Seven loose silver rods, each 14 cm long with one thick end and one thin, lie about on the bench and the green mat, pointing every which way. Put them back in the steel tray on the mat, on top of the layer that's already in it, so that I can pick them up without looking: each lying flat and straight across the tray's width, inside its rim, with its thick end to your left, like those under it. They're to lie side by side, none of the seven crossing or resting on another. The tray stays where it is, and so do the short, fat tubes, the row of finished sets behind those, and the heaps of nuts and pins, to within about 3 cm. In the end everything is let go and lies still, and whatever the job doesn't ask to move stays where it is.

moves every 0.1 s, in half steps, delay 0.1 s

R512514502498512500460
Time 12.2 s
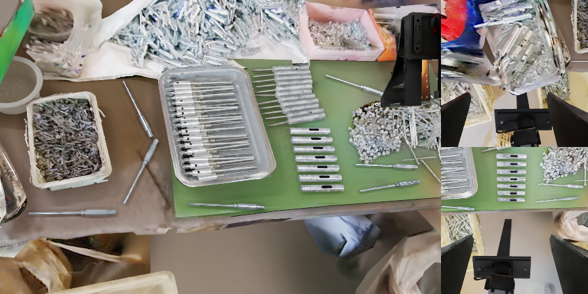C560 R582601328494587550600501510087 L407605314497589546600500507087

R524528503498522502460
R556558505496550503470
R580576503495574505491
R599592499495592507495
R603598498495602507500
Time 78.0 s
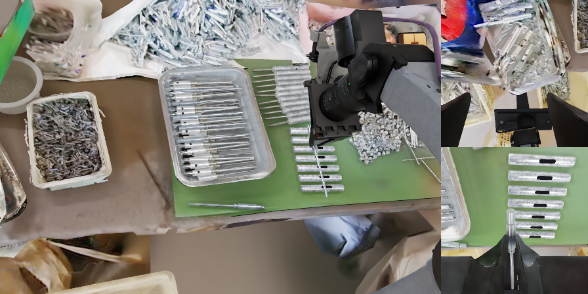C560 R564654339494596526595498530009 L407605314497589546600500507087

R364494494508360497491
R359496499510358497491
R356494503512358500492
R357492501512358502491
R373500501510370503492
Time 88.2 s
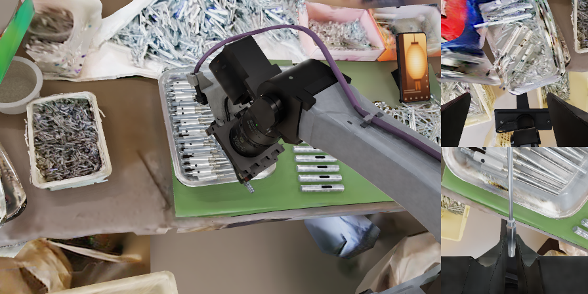C560 R534653320494598516590499544009 L407605314497589546600500507087

R473498535499652510492
R473502537501652510492
R475506537503654510492
R474506541505654511492
R476508541507654509492
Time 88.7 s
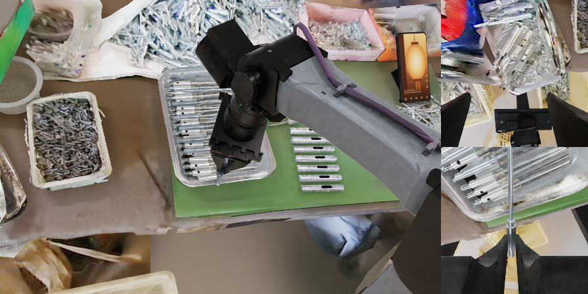C560 R527654324501599513590504458009 L407605314497589546600500507087

R476508545509654509492
R482516542509642505492
R485524540510628501492
R494540533505594493492
R499550524502562486492
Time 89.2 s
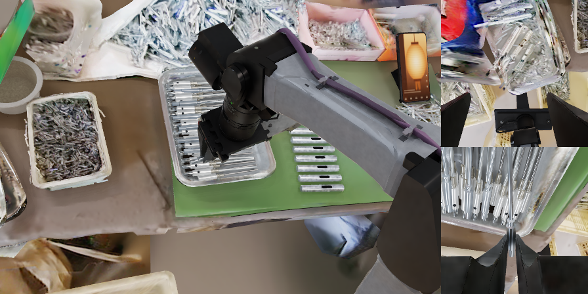C560 R523659330506599508531506405009 L407605314497589546600500507087

R502548516500534484492
R504540513500518486492
R504524513502510488492
R503518510504506488492
R503510510505504491492
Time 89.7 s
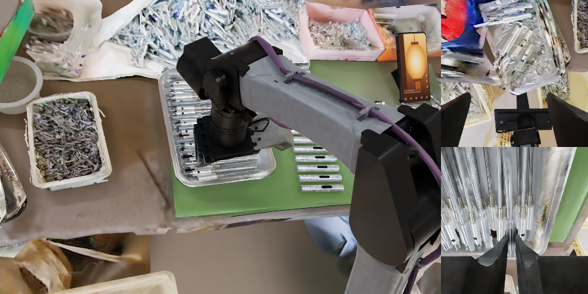C560 R522667331512599501517499402009 L407605314497589546600500507087

R505508507505502491492
R505504507507500491492
R505504507505500491491
R505504507505500491491
R505504507505500491491
R505502505505500491491
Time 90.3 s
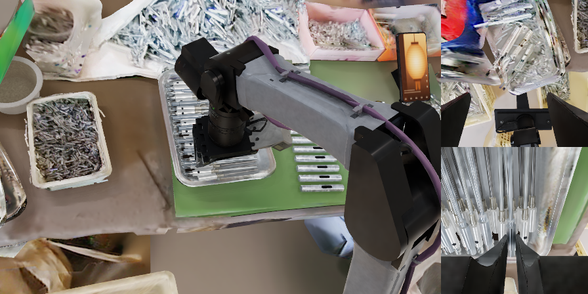C560 R522668331513599501517499401009 L407605314497589546600500507087

R505502505505500491491
R505502505505500493491
R503500504504500497491
R504500503
hold
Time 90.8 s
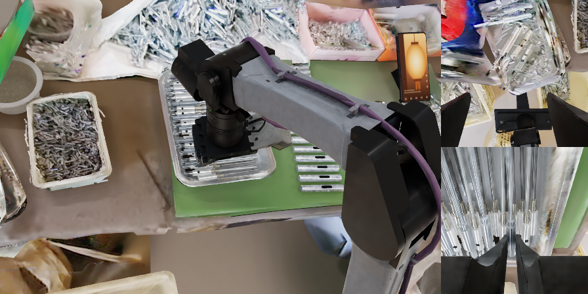C560 R523668331517599503517500401009 L407605314497589546600500507087

hold
hold
hold
R500500498500500500515
R501500496500500500515
R500500498500500500513
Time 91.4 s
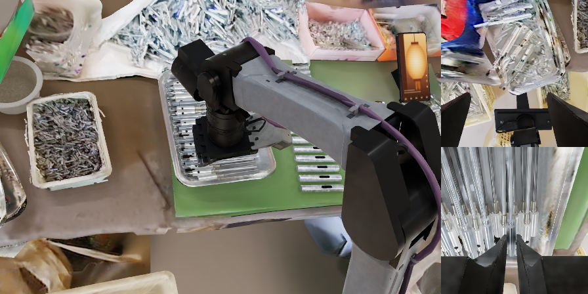C560 R523668331517599503517500401022 L407605314497589546600500507087

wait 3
R502486498502500502500
R502472498505500505500
R502434500513498506500
R504398503521496509500
R517366512527484496521
